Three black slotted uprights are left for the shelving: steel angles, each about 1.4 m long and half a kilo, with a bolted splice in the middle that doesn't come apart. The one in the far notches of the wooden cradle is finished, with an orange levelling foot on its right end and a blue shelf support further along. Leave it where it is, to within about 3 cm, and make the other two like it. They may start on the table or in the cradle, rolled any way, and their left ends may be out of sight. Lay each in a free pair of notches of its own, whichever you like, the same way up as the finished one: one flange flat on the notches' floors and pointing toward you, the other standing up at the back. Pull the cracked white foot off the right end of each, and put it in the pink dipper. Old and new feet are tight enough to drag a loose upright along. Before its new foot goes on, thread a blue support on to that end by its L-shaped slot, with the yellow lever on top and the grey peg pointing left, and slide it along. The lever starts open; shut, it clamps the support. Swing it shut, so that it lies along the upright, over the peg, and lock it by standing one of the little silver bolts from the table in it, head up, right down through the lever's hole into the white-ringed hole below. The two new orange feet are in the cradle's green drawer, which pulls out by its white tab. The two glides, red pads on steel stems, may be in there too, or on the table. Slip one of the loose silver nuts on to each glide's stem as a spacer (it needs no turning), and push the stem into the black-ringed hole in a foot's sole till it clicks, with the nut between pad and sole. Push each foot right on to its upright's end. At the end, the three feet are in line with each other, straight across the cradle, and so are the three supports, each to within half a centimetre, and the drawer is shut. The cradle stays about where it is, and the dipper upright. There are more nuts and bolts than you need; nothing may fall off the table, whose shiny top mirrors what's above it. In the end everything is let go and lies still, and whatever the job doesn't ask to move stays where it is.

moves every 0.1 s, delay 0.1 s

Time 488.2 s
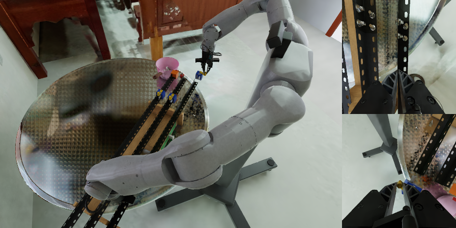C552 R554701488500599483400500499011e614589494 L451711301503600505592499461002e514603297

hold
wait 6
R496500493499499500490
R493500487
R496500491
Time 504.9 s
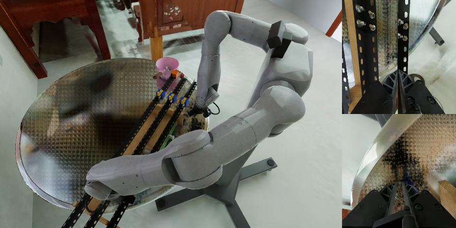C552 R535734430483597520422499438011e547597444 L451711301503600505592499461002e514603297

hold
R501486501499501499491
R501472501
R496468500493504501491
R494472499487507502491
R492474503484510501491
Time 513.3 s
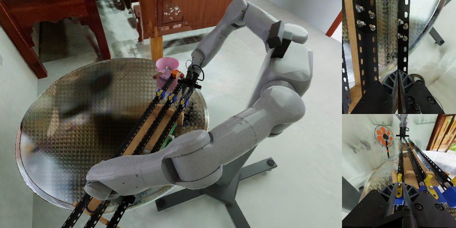C552 R517701433463547419409500541011e583606488 L451711301503600505592499461002e514603297

R503495503
R503498503
R502500502
R502501501
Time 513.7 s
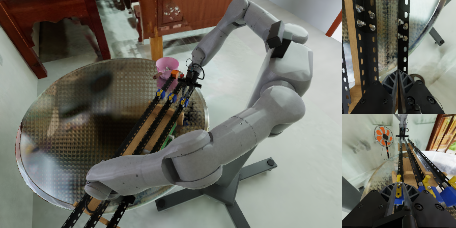C552 R517699433463547420409500542011e584605489 L451711301503600505592499461002e514603297

R502501501
R502501501
R502501501
R502501501
hold
R501501499
R501502498
R501503498
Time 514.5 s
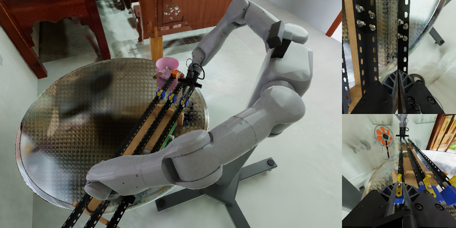C552 R517699434463547420409500542011e584605489 L451711301503600505592499461002e514603297

R501503498
R500503498
R499503499
R499503499
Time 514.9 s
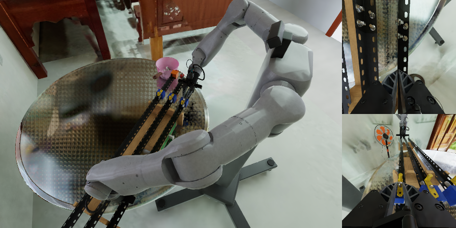C552 R518700433464547420409501542011e584606489 L451711301503600505592499461002e514603297

R499503499
R499504500
R500505500
R500503499
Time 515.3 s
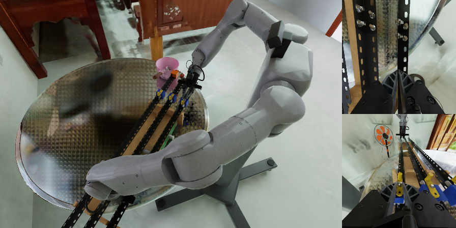C552 R518701433463547420409500542011e583606488 L451711301503600505592499461002e514603297

hold
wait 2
R499500500500500500514
R499500500500500500511
R499500500500500500507
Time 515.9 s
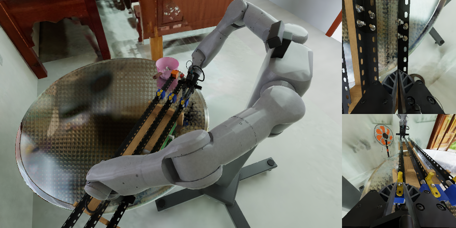C552 R518702433464547420409500542017e583607488 L451711301503600505592499461002e514603297

hold
hold
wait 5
R502483503502499501500
R504467506503498502500
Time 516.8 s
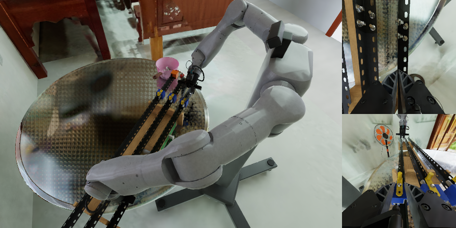C552 R518701433464548420409500541021e583606488 L451711301503600505592499461002e514603297

R499473498508496506500
R495490489514493508500
R496498481515491508506
R496498480515490508506
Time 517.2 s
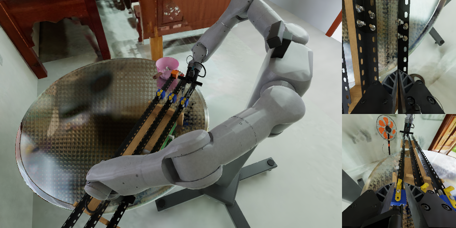C552 R517695431465556425407487534022e585597488 L451711301503600505592499461002e514603297

R497499480515490507506
R496499480515490507500
R496499479515490507505
R495498479515490508500
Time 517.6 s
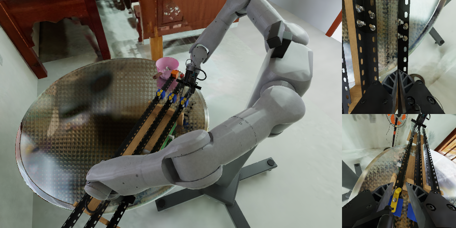C552 R515695424468569435406472517029e580590484 L451711301503600505592499461002e514603297

R495499479514489508500
R496501479514489507500
R497503479515489506505
R497503478514488505505
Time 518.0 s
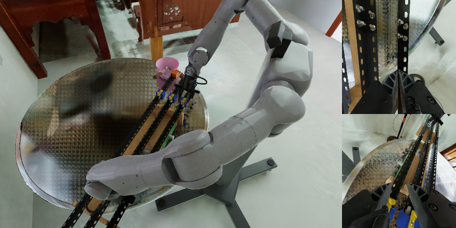C552 R513696417468578447408460496033e573584477 L451711301503600505592499461002e514603297

R496504479514488505500
R496505480514488505500
R497507479514487504500
R497508479515487503500
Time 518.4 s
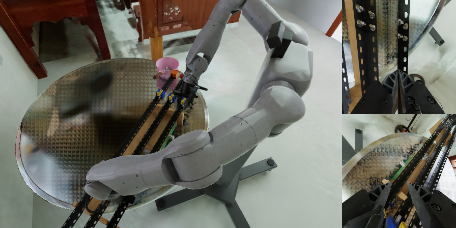C552 R511698410470586459414457474036e565580467 L451711301503600505592499461002e514603297

R496509479515487503500
R495509479514486503500
R495511481514486502500
R495512481515486501500
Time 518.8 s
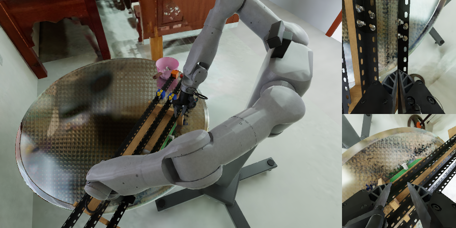C552 R509702403472592473422462450036e556579453 L451711301503600505592499461002e514603297

R496514480515486500500
R495514479514486500500
R495515479514486500500
R495515479514485500500
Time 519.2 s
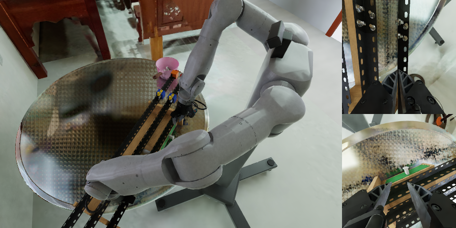C552 R507708396476596488434475430036e550581437 L451711301503600505592499461002e514603297

R496514480513486500500e490520475
R497512483511489500500e492521486
R499510485507493499500
R500506491504495500500
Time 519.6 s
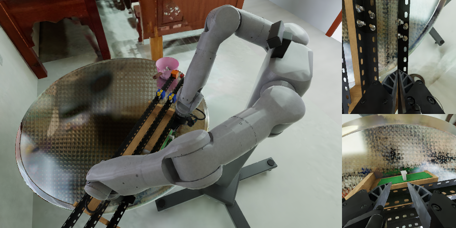C552 R505712389477597501447489416036e547588427 L451711301503600505592499461002e514603297

R499505493504495500500e497513501
R498505495505496500500e496516505
R499506492502497499500
R500505494502497500500
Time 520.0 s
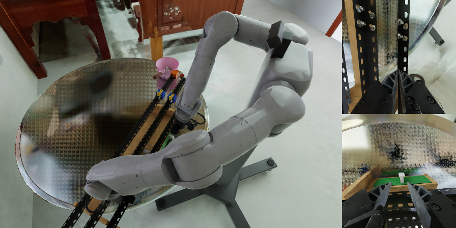C552 R504714387477597506452494412036e545592425 L451711301503600505592499461002e514603297

R500504496503497500500
R499504498504497500500e497515506
R498503497504496500500e497518510
R501504495
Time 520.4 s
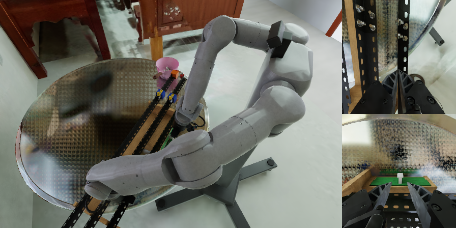C552 R504716385476596511457499410036e545596424 L451711301503600505592499461002e514603297

R501503497
hold
hold
hold
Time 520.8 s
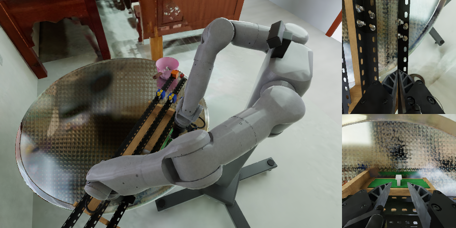C552 R504717384476597510457499410036e544599425 L451711301503600505592499461002e514603297

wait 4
R498509502
R496516504
R498514504
R498512502e499521510
R497512501e499524512
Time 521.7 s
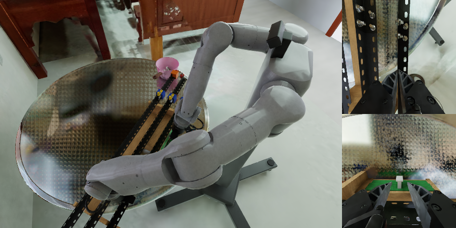C552 R502721386476596511458500409036e544603425 L451711301503600505592499461002e514603297

R500513500
R501508500
R500506501
R499506501e501514508
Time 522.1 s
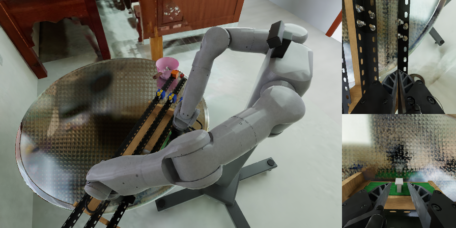C552 R502725386476597510457499410036e544609428 L451711301503600505592499461002e514603297

R498506501e501517509
R501506500
R500505501
R499505500
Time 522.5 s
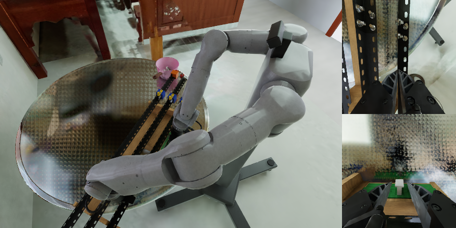C552 R501727386476597511458499409036e544613430 L451711301503600505592499461002e514603297

R499504501e502512505
R500502500e502510506
R501502500
R500501500500500500464
